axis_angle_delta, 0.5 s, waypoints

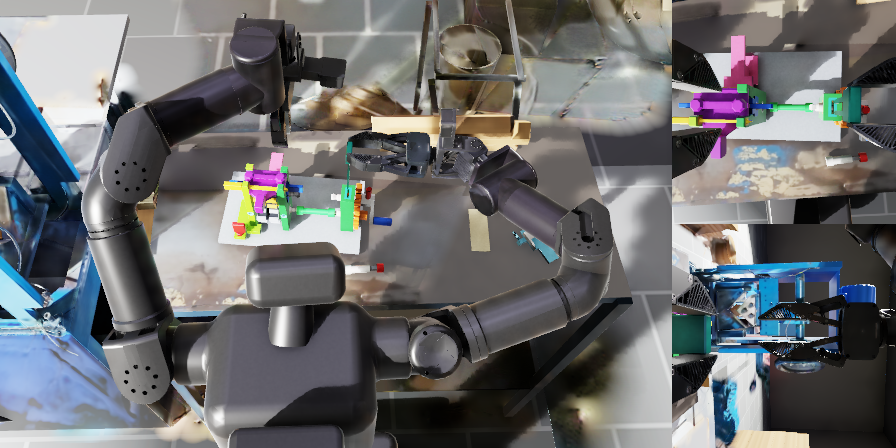R 447 -115 312, 11 99 0, 99 -11 0, 35. L 457 29 348, -1 1 -100, -99 12 1, 33. Camera -323 -65 1276, 52 -1 -85, -2 -100 0

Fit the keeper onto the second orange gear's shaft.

right position: 0.0 0.0 -1.8; rotation: 0.13 -0.23 -0.96 0.1; gripper: 2.1
left gripper: 3.4
